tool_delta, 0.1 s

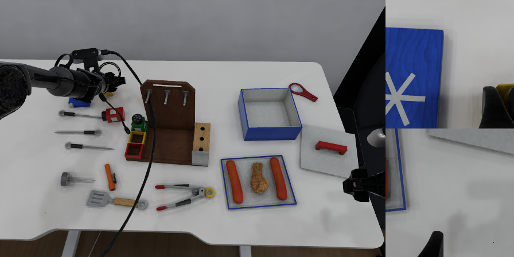R 347 478 188, 1 94 33, 100 0 -4, 87. L -272 587 566, -13 70 70, 98 -1 19, 32. Camera 634, 0 83 56, 100 0 0

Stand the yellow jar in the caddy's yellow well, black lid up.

R500500500500500500501 L521506467500500502468
